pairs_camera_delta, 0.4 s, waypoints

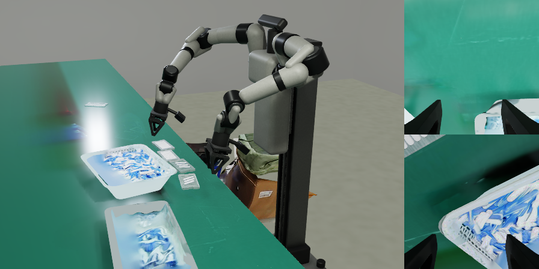R -199 -15 2025, -26 91 33, -6 33 -94, 55. L 36 117 1659, -25 93 26, 26 32 -91, 47. Camera 839, 0 -94 -34

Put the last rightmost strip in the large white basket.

R: position x=+1 y=-2 z=+3 rotation rx=+0.1 ry=+0.6 rz=+0.0 grip=+1 | L: position x=+1 y=+0 z=-2 rotation rx=-0.1 ry=-0.3 rz=-0.1 grip=+1
